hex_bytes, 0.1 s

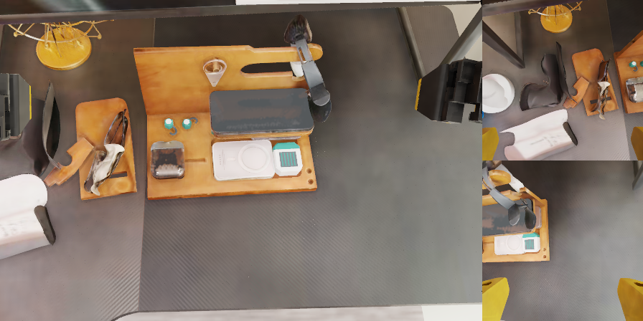R 287 470 310, -25 84 49, 96 26 4, 76. L -264 453 283, 2 81 59, 100 0 -3, 94. Camera 738, 6 90 43, 100 -7 0

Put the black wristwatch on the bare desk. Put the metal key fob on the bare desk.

7E47FF83C8607F68453B17E986181C80B82B804000
